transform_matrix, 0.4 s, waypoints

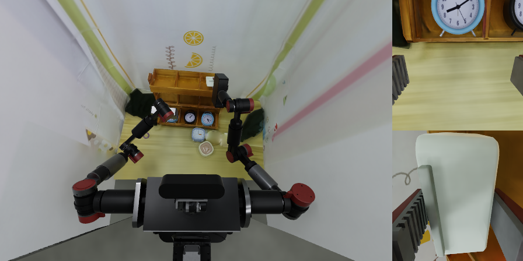R 577 -108 411, 76 12 -63, -64 6 -76, 39. L 474 160 184, 16 -2 -99, -9 -100 0, 70. Camera 28 -3 1267, 32 -1 -95, 0 -100 1
right matrix: 0.054 -0.644 0.763 0.577 -0.990 0.063 0.124 -0.108 -0.128 -0.762 -0.634 0.411; gripper: 0.039
left matrix: 0.983 -0.091 0.157 0.474 -0.089 -0.996 -0.015 0.160 0.158 0.001 -0.987 0.184; gripper: 0.070

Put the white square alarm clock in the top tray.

right matrix: 0.054 -0.644 0.763 0.580 -0.990 0.063 0.124 -0.107 -0.128 -0.762 -0.634 0.416; gripper: 0.045
left matrix: 0.983 -0.091 0.157 0.473 -0.089 -0.996 -0.015 0.160 0.158 0.001 -0.988 0.184
